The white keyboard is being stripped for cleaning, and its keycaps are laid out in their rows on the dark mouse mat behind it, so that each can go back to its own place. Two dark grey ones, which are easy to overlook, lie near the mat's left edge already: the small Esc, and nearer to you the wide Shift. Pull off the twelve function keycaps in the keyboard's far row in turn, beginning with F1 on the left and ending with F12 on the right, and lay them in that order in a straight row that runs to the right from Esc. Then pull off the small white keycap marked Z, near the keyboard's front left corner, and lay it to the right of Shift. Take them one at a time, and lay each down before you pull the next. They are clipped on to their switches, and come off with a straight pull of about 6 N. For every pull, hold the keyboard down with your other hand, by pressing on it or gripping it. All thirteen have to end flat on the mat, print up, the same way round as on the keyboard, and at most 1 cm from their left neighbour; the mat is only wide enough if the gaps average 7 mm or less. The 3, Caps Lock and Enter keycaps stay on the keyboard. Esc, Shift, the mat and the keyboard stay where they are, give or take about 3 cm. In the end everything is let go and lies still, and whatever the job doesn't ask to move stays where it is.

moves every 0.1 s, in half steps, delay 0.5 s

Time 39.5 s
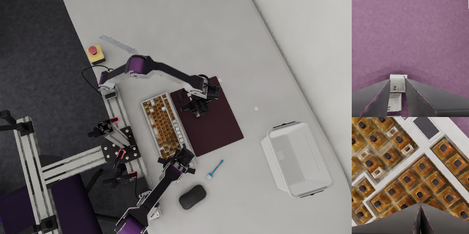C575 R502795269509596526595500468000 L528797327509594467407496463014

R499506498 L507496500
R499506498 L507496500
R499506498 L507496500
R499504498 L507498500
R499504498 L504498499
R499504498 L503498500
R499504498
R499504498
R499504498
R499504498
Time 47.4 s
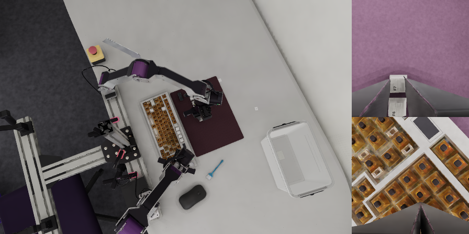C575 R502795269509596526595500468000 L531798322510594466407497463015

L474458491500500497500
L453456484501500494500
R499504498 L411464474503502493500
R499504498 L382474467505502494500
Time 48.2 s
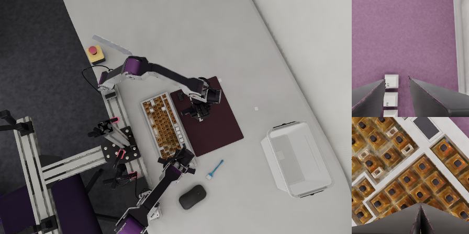C575 R502795269509596526595500468000 L527788320514593466407501463024

R499506498 L454530498503502500500
R499506498 L472534502
R499504498 L483530504
R499504498 L485528506
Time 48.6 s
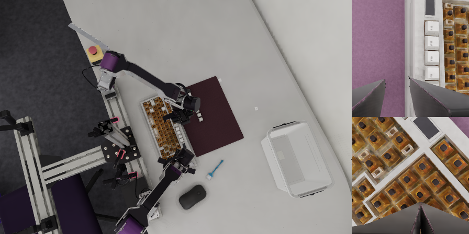C575 R502795269509596526595500468000 L508785313521593469407508463024

R499504498 L485522506
R499504498 L485516506
R499504498 L485514506
R499504498 L486512505
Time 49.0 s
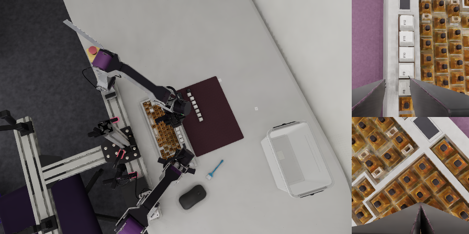C575 R502795269509596526595500468000 L502788312523592469407511464024

L486512505
L486512505
R499502498 L488508504
L494504502
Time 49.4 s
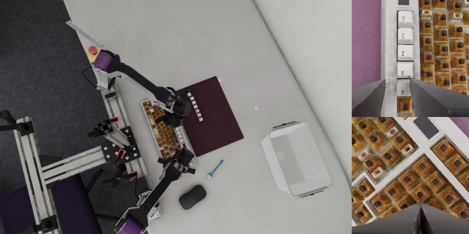C575 R502795269509596526595500468000 L502789312523592469407511464024

hold
hold
hold
L498500501500498500476
R499504498 L497502500500498500476
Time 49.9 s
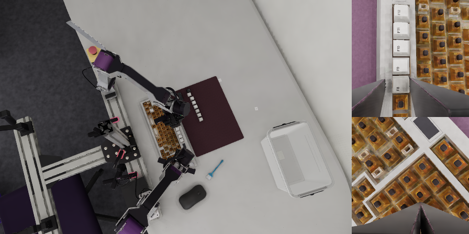C575 R502795269509596526595500468000 L501791312521593470407509464024

R499504498 L500500500502500499488
R499504498 L500500500500500500488
R499506498 L500494500500500500488
R499506498 L500488500
R499506498 L502476499
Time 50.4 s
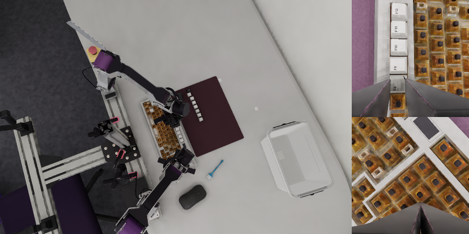C575 R502795269509596526595500468000 L500791312521593470407509464014

R499506498 L502466499
R499504498 L529466504498500504490
R499504498 L570470502495500503490
R499504498 L615488508495498503490
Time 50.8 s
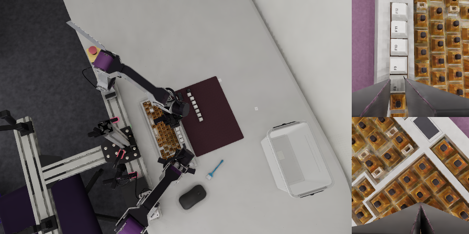C575 R502795269509596526595500468000 L500791312521593470407509464014

R499504498 L632506511496498508490
R499504498 L634524511494498509490
L627534511494498509490
R499502498 L597538510496498505490
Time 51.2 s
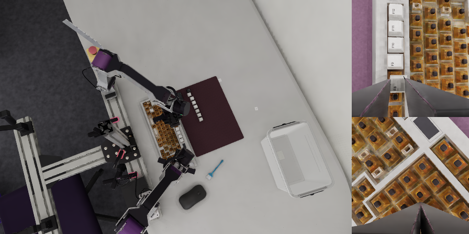C575 R502795269509596526595500468000 L501788313517594470407506464014

L571536507
L537528501498500501490
L522520497
L513512498
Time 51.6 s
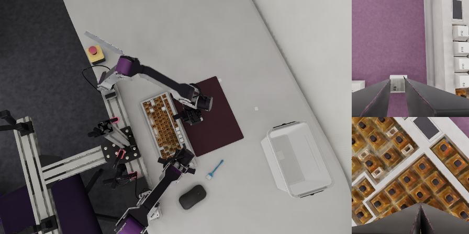C575 R502795269509596526595500468000 L522789315512594468407499464014

R499504498 L510504498
R499504498 L512498496
R499504498 L512498496
R499504498 L510498498
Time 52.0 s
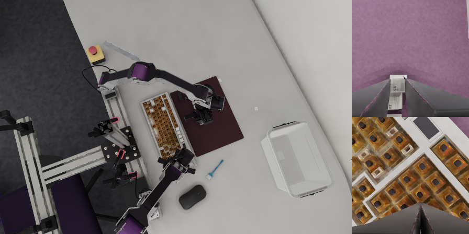C575 R502795269509596526595500468000 L532797317509594467407496463014

R499504498 L510498498
R499506498 L510498498
R499506498 L509498499
R499506498 L509498499
R499504498 L504498499
R499504498
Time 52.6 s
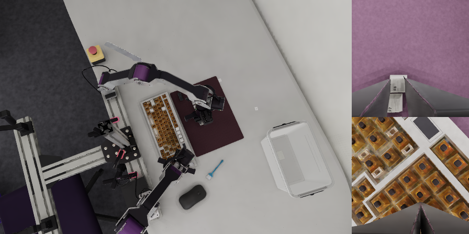C575 R502795269509596526595500468000 L532798317508594467407495463014

R499504498
R499504498
R499504498 L501498502500500500514
R499504498 L501498502500500500511
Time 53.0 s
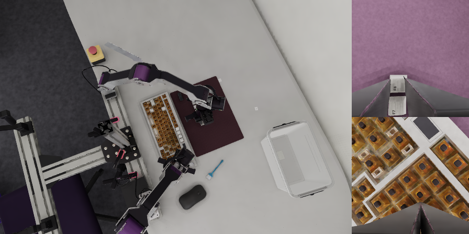C575 R502795269509596526595500468000 L533798316509594466407496464014

L500490500500498500508
L500480500
L497468500
R499502498 L494460499
L473456492500500497500
L451454485501500494500
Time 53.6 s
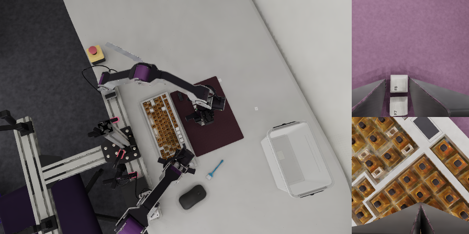C575 R502795269509596526595500468000 L533798316510594466407496464023

L408462476503502493500
L379474470505502494500
R499504498 L367486470505502494500
R499504498 L371492473505502494500
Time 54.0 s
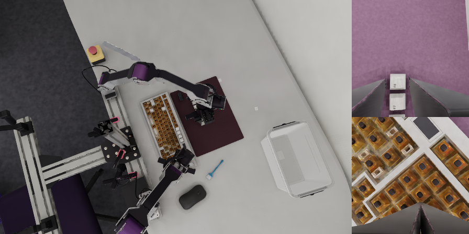C575 R502795269509596526595500468000 L533793316511594466407497463023

R499504498 L398506483505502497500
R499504498 L422518489505502497500
R499504498 L453528499
R499504498 L468534503
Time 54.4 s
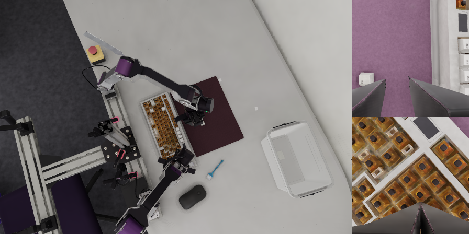C575 R502795269509596526595500468000 L519786312517593468407504463023

R499506498 L482530505
R499506498 L485526506
R499506498 L485520506
R499504498 L485514506
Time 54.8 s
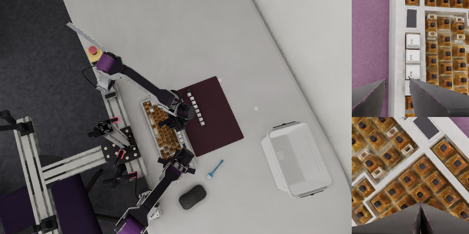C575 R502795269509596526595500468000 L505786308523593470408510463023

R499504498 L487512506
R499504498 L487510506
R499504498 L486510505
R499504498 L486510505
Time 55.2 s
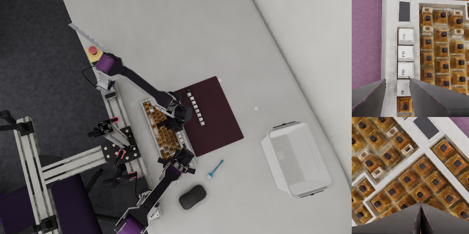C575 R502795269509596526595500468000 L504789307523592470408511463023

L489508505
L492504503
L496502501
R499502498
hold
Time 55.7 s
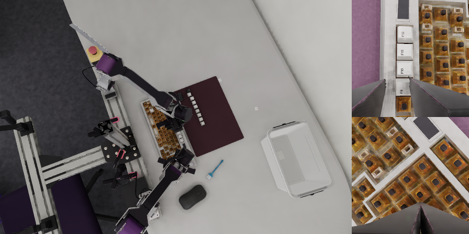C575 R502795269509596526595500468000 L503790308522593470408510463023

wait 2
L500500500500500500477
R499504498 L497500500500500500477
R499504498 L500498500500500500487
R499504498 L500498500500500500487
R499504498 L500494500500500500487
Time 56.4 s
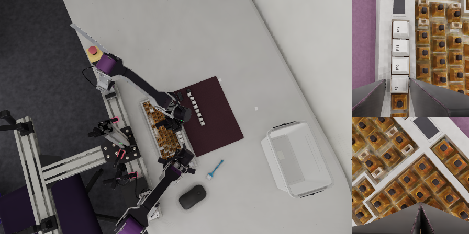C575 R502795269509596526595500468000 L502791308521593471407509463023

R499504498 L500488500
R499506498 L500476500
R499506498 L502464499
R499504498 L531464503498500504490
R499504498 L574470497494500502490
R499504498 L614490503493500505490
R499504498 L632510508494500509490
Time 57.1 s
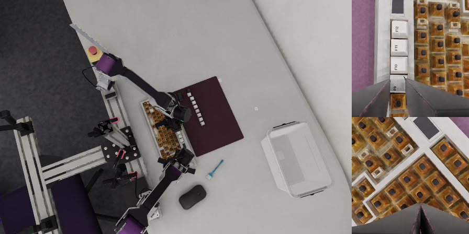C575 R502795269509596526595500468000 L502791308521593471407509463014

R499504498 L634526511494498509490
R499504498 L626536510496498508490
R499504498 L595538507496498505490
R499504498 L572538501
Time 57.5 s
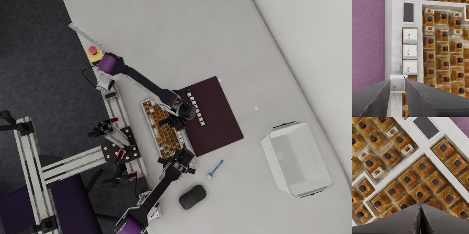C575 R502795269509596526595500468000 L507786309517594470407505464014

R499504498 L539532500
R499504498 L522522497
R499504498 L510512498
R499504498 L510504498
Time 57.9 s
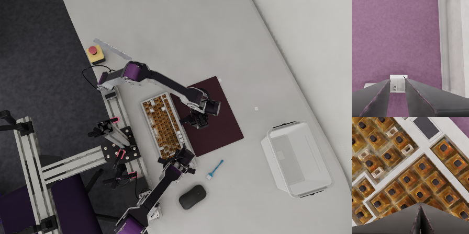C575 R502795269509596526595500468000 L529791311511594467407498464014

L508500497
L508498497
L506498498
L506498498
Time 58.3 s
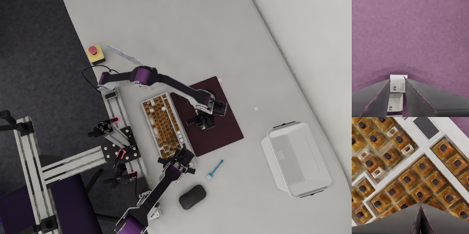C575 R502795269509596526595500468000 L534797311509594467407496463014

R499502498 L506496498
L506496498
L504496499
L504496499
